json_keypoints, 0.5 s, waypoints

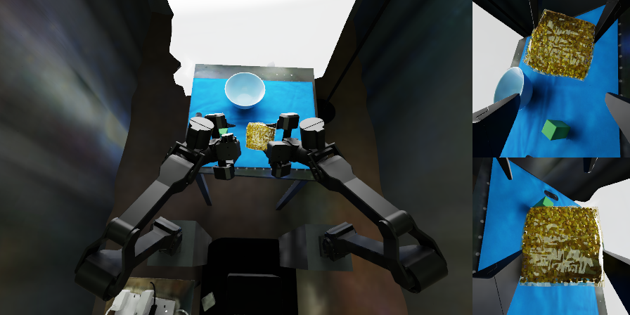R 303 -41 150, 55 63 -56, 74 -5 67, 72. L 287 62 160, 56 -59 -58, -79 -18 -58, 86. Camera -47 57 878, 37 0 -93, 3 -100 1
{"right": {"points": [237.1, -116.4, 216.4, 268.4, -38.8, 118.7, 336.8, -43.3, 180.8]}, "left": {"points": [219.8, 132.4, 230.0, 244.9, 52.0, 129.5, 329.1, 71.5, 190.8]}}

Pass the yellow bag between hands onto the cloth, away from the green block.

{"right": {"points": [223.7, -102.8, 212.8, 271.3, -24.3, 131.4, 307.3, -24.7, 168.3]}, "left": {"points": [207.7, 130.4, 244.5, 232.5, 53.0, 141.6, 308.6, 52.0, 215.3]}}
